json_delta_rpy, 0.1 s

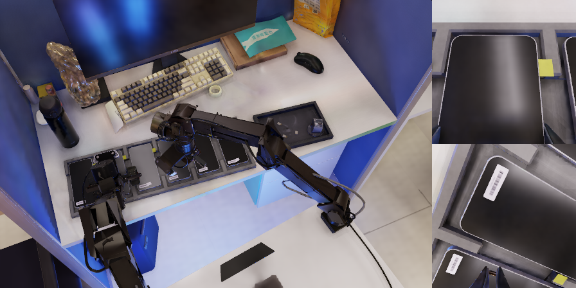R 379 7 58, 3 -1 -100, 96 29 2, 7. L 462 231 16, 71 -14 -70, -20 -98 -1, 76. Camera -226 225 1209, 45 -24 -86, -48 -88 -1

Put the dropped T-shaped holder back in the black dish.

{"right": {"grip": 0.00}, "left": {"position": {"x": -0.5, "y": -0.4, "z": -0.5}, "rotation": {"roll": 0.0, "pitch": 0.2, "yaw": -0.1}, "grip": 1.00}}
